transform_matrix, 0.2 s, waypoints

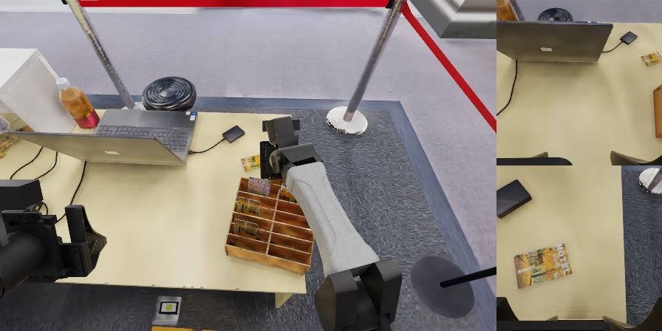R 601 -109 45, 60 2 -80, 5 -100 1, 51. L 334 252 241, 74 1 -67, 2 -100 0, 74. Camera 221 -34 644, 57 1 -82, 2 -100 0
right matrix: 0.802 0.048 0.595 0.601 0.044 -0.999 0.022 -0.109 0.596 0.008 -0.803 0.045; gripper: 0.051
left matrix: 0.667 0.020 0.745 0.334 0.013 -1.000 0.014 0.252 0.745 0.000 -0.667 0.241; gripper: 0.074

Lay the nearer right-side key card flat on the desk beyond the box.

right matrix: 0.820 0.031 0.571 0.600 0.030 -0.999 0.012 -0.110 0.571 0.007 -0.821 0.030; gripper: 0.045
left matrix: 0.668 0.020 0.744 0.334 0.013 -1.000 0.015 0.252 0.744 0.000 -0.668 0.241
